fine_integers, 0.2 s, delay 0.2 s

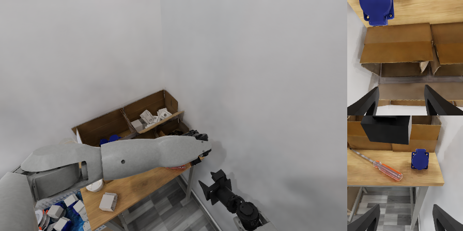R 445 -79 107, 76 49 -42, 55 -84 1, 63. L 603 26 166, 59 28 -76, -43 90 -1, 53. Base. Camera 158 58 836, 67 1 -75, 1 -100 0
44472,-7879,10722,-23182,-6926,-14844,6331,60265,2567,16575,-5411,23780,1926,5264,0,0,0

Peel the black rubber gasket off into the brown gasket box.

done
